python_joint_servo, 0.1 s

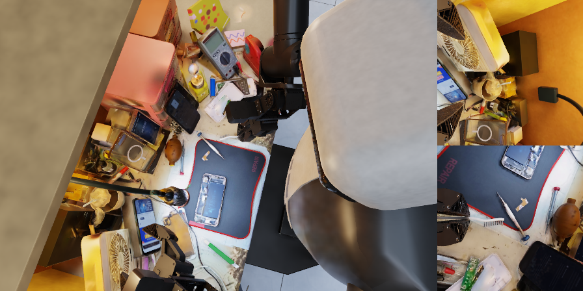R joints 100 -127 -35 -139 -93 -5 -59, 201 -140 58, 33 16 -93, 44 -90 0, 4. L joints 24 24 19 -157 62 73 32, 374 232 243, 79 -11 -60, -15 -99 -1, 92. Camera 207 107 884, 6 -23 -97, -97 -25 0
right.servo_j([1.739, -2.210, -0.607, -2.423, -1.617, -0.082, -1.033])
right.gripper.move(0.004)
left.servo_j([0.417, 0.424, 0.336, -2.734, 1.085, 1.272, 0.555])
left.gripper.move(0.092)

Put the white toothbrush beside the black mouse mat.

right.servo_j([1.743, -2.208, -0.604, -2.413, -1.610, -0.082, -1.022])
right.gripper.move(0.000)
